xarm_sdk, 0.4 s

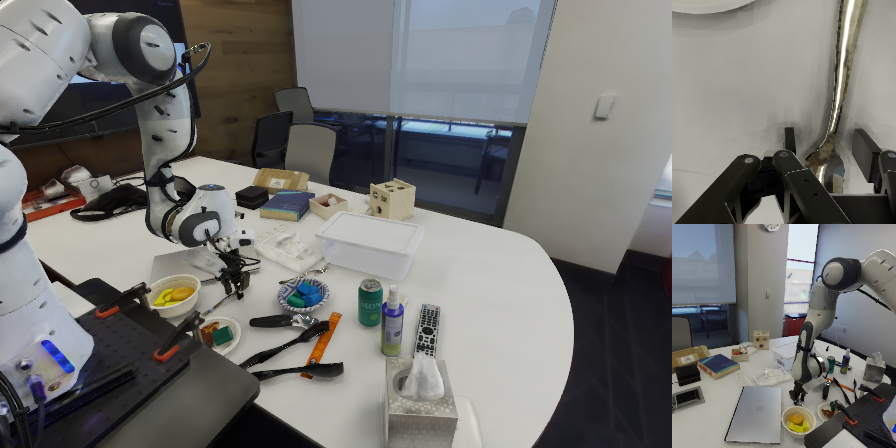R 440 68 10, -1 -1 -100, -3 100 -1, 47. Camera -61 -624 649, 75 48 -46, 52 -85 -2
arm.set_servo_cartesian([439.6, 68.0, 10.4, -179.7, -0.5, -178.5])
arm.set_gripper_position(447)

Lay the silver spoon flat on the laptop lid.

arm.set_servo_cartesian([428.6, 72.4, 16.4, -179.8, 0.2, -180.6])
